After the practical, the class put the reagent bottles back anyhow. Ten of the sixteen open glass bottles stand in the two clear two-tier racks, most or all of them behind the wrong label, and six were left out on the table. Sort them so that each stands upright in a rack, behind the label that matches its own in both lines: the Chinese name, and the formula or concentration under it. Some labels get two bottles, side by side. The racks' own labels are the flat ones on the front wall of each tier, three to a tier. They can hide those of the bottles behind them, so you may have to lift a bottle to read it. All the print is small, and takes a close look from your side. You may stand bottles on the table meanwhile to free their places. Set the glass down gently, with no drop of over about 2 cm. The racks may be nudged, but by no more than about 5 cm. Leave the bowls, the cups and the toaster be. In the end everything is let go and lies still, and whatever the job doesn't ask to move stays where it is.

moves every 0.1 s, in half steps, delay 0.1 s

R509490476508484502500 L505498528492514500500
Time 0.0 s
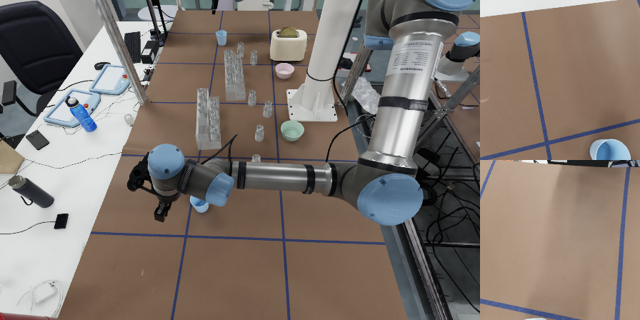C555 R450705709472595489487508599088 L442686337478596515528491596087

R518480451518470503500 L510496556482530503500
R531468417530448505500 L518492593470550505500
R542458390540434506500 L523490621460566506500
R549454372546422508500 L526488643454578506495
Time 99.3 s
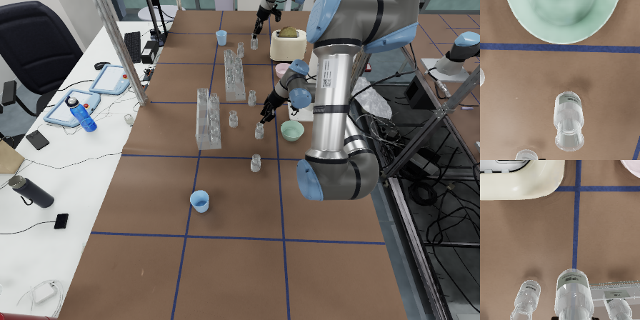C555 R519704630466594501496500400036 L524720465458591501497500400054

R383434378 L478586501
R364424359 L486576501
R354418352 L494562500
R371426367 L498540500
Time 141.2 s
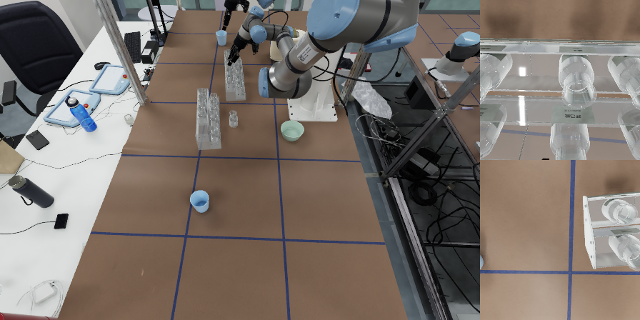C555 R473691630466594502496500400087 L481716579450587497506500400048

L500382490
L499354480
L502370446
L507400412502502500500
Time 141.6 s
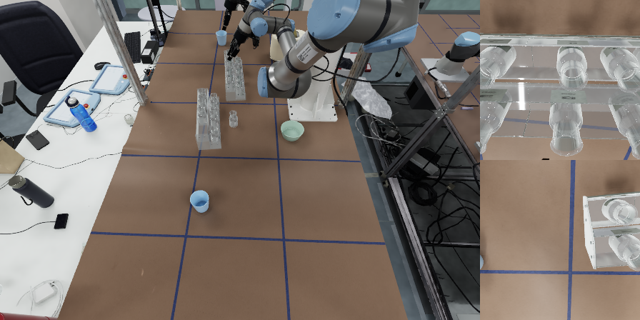C555 R473691630466594502496500400087 L481705577451587497506499400048

L513454361502504500500
L517500319
L522526289500506500500
L523542271500506500500
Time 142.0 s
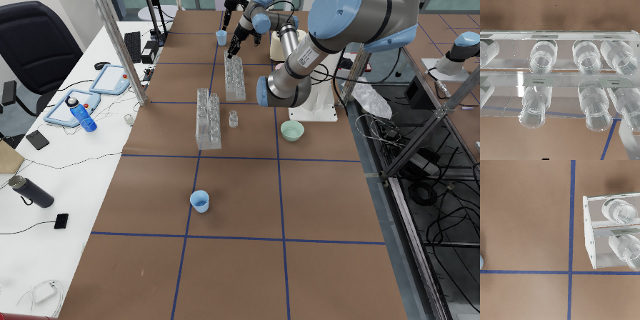C555 R473691630466594502496500400087 L482697566450587498505500400048

L523544265500508500505
L523542265500508500505
L523540267500508500506
L523536271500506500506
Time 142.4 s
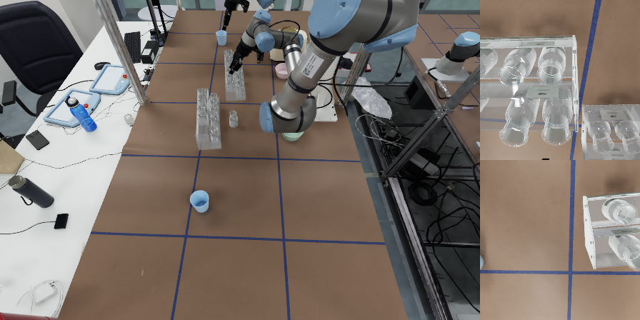C555 R473691630466594502496500400087 L485703536450587499501500400050

L523536273500506500500
L523536275502506500500
L522542285502506500500
L522546297502506500500
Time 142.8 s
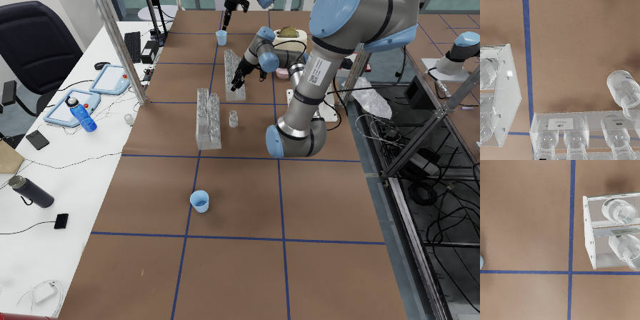C555 R473691630466594502496500400087 L488707511450587500499500400053

L516558341
L512568383
L506554440
L501540482
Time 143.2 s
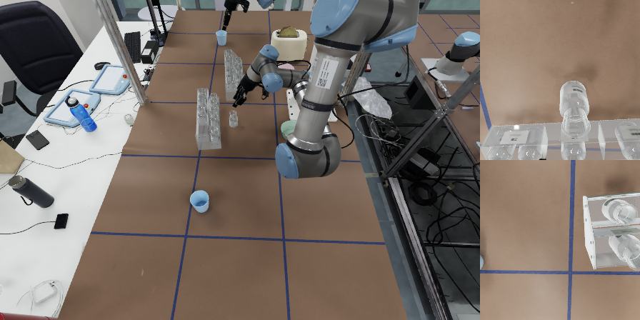C555 R473691630466594502496500400087 L490715488450587502497500400054

L500524502
L498514508
L498506508
L498502506
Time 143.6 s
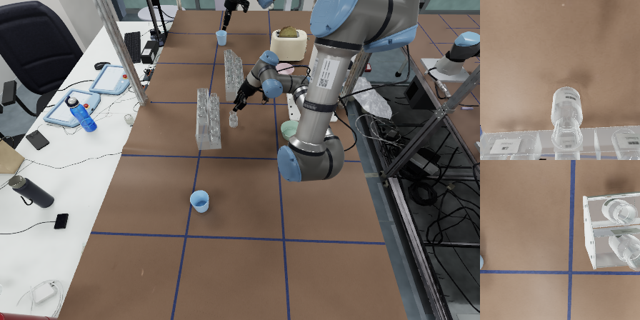C555 R473691630466594502496500400087 L491719486451587502496500400054

L498502504
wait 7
L490524500
L480550503
L476572503
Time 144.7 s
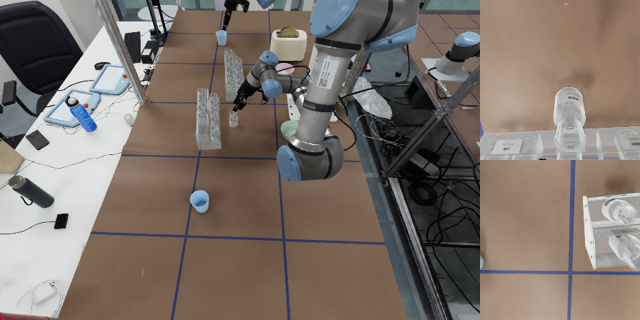C555 R473691630466594502496500400087 L490719487451587502496501400054

L476584503
L486574501
L494562500
L500540500
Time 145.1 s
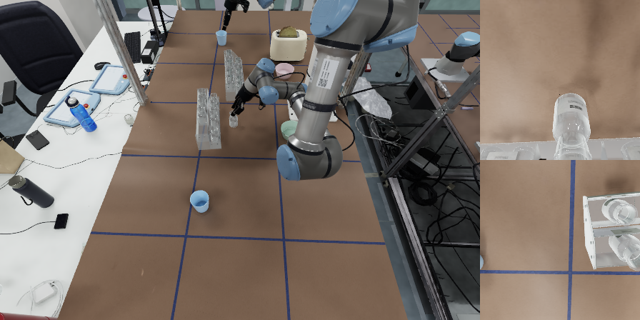C555 R473691630466594502496500400087 L488728487450587502496500400054

L502524500
L502512500500500500460
L502506500500500500460
L502504500500500500460
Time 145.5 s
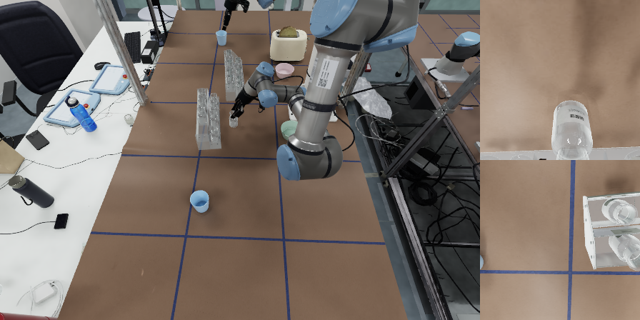C555 R473691630466594502496500400087 L487732487450587502496501400054

hold
L500502500500500500460
L502502498498500500461
L502462498498500500461
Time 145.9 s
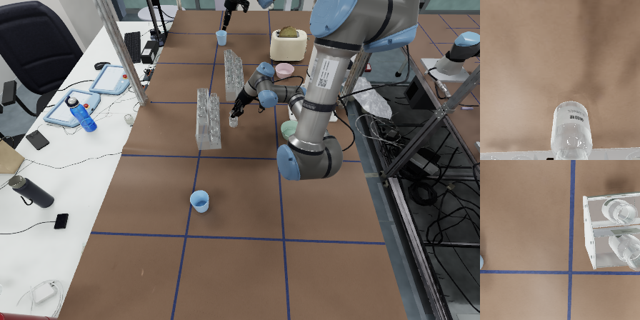C555 R473691630466594502496500400087 L487732487450587502496501400039

L502422498498500500461
L500372498
L498332500
L498328500
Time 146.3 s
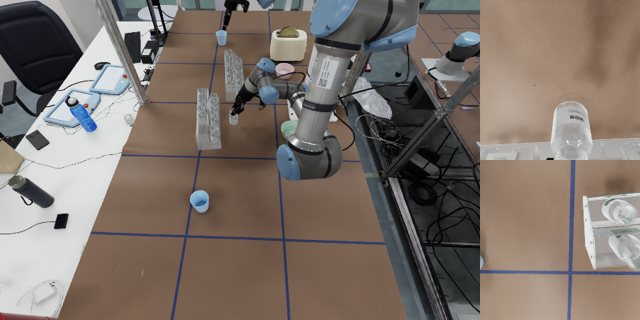C555 R473691630466594502496500400087 L488725487450587502496500400039

L498336500
L500388500
L500436500
L500470500
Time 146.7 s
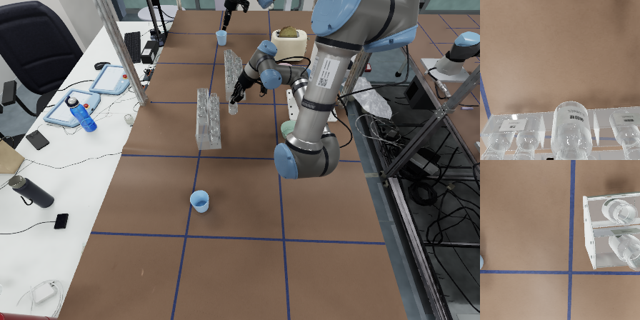C555 R473691630466594502496500400087 L488707487450587501496500400039

L498488500
L498492500
L498494500
L498494500
L498494500
L498494500
L498496500
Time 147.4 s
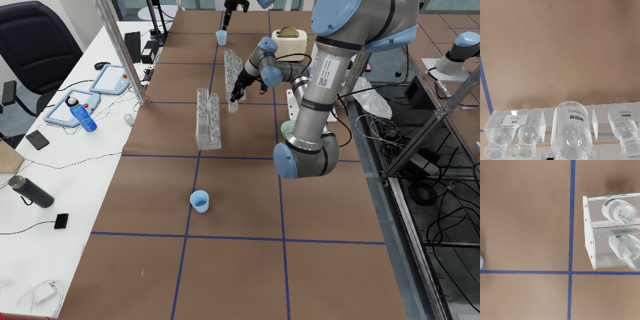C555 R473691630466594502496500400087 L488705487450587502496500400039

hold
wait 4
L471490477500498500490
L440478452500494500490
L399460420500490500490
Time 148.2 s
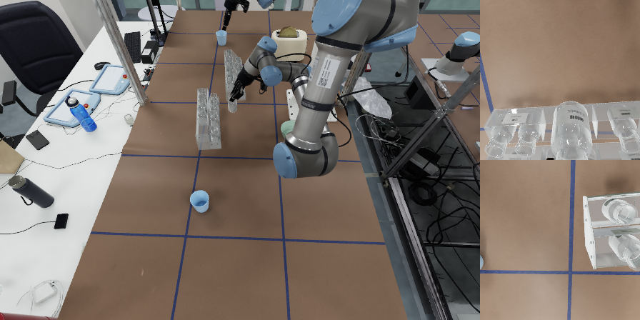C555 R473691630466594502496500400087 L487704486450587502497500400039

L368448393500488500490
L343438374500486500490
L328432361500484500490
L335438366500484500490
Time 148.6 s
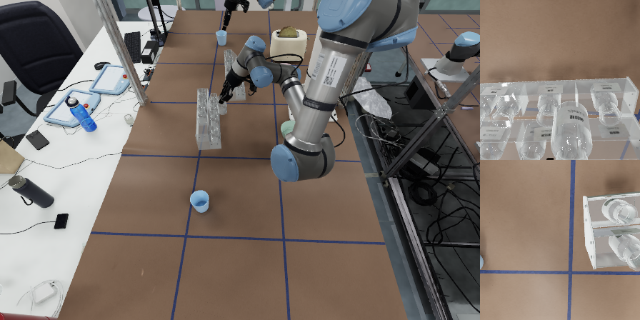C555 R473691630466594502496500400087 L472698475450587500501500400039

L345446374500486500490
L380474403500488500490
L411500429500492500490
L452532462
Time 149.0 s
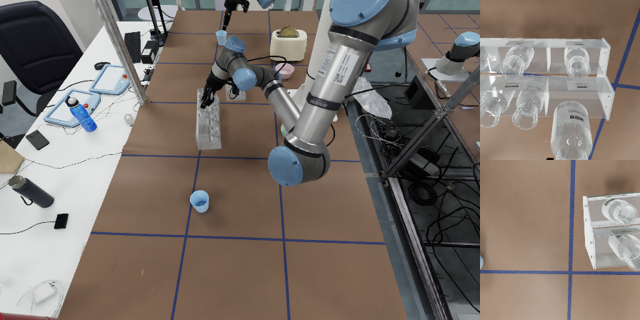C555 R473691630466594502496500400087 L454692461450587496507500400039

L481556485500500500490
L498562496
L506560502
L506554502
